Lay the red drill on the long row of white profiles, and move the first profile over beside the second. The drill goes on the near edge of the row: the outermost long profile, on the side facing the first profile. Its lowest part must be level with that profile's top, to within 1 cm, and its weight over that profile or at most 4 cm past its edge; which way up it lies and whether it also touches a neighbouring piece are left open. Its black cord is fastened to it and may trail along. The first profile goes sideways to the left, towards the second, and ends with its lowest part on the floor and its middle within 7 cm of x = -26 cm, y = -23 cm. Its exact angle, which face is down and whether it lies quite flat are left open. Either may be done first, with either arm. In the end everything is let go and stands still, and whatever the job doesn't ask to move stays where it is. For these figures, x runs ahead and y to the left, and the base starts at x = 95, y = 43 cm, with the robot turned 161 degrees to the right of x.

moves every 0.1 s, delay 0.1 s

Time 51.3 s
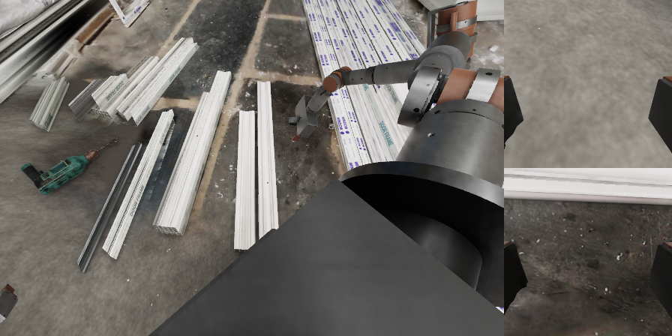C555 R547693433473595515501485599072e621580388 L319691273452567556577501564072e401645169 E460556

hold
hold
hold
hold
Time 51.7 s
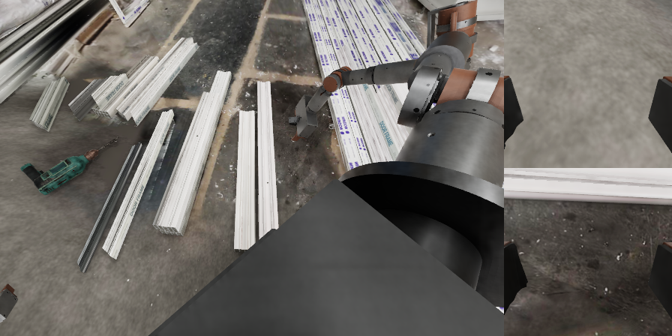C555 R547693433473595515501485599072e621580388 L319691273452567556577501564072e401645169 E460556

done
